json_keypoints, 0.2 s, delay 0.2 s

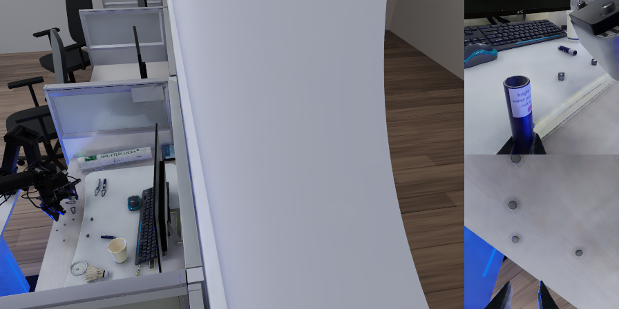R 294 -14 84, -3 -4 -100, 73 -68 0, 20. L 362 114 87, 72 -69 -6, -69 -72 2, 12. Camera 874 -1278 1305, 13 79 -60, 99 -16 0
{"right": {"points": [298.6, -9.6, 203.4, 279.8, -0.8, 83.5, 308.9, -28.1, 83.6]}, "left": {"points": [275.6, 196.6, 93.3, 351.0, 102.2, 86.8, 372.8, 124.9, 86.3]}}

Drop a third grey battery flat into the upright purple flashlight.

{"right": {"points": [289.0, -6.5, 170.7, 271.6, 6.2, 50.8, 301.4, -22.4, 50.6]}, "left": {"points": [276.6, 203.4, 93.6, 355.7, 112.9, 86.7, 369.6, 127.2, 86.3]}}
